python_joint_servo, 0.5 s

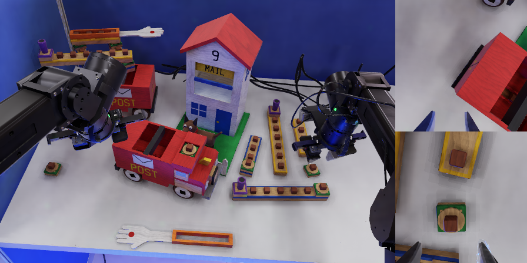R joints -3 140 134 -74 -2 -14, 511 -326 64, 13 2 -99, 18 -98 0, 45. L joints -23 114 107 -54 -16 -35, 472 154 183, 50 6 -86, 25 -97 7, 25. Camera 8 -6 701, 68 -4 -73, -2 -100 3
right.servo_j([-0.044, 2.449, 2.334, -1.290, -0.037, -0.244])
right.gripper.move(0.045)
left.servo_j([-0.402, 1.982, 1.873, -0.949, -0.278, -0.609])
left.gripper.move(0.025)

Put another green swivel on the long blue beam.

left.servo_j([-0.274, 2.258, 2.241, -1.499, -0.621, -1.572])
left.gripper.move(0.044)
